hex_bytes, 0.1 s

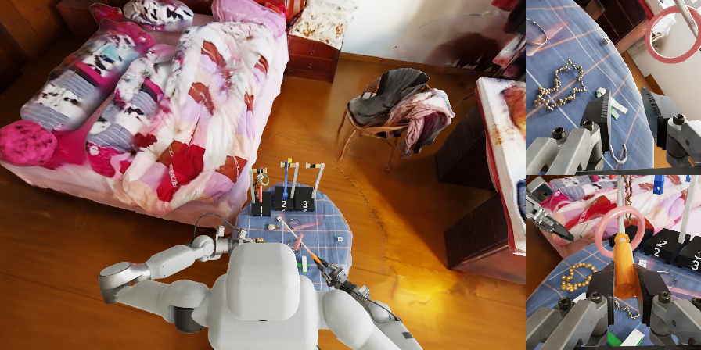R 217 1210 326, -62 25 75, 78 5 63, 18. L 0 1272 415, 94 33 10, 32 -75 -57, 25. Camera 1442, -1 84 54, 100 1 0

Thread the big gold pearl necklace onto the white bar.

800800800800800800FFF7D17817D68CF7E47CBBD1
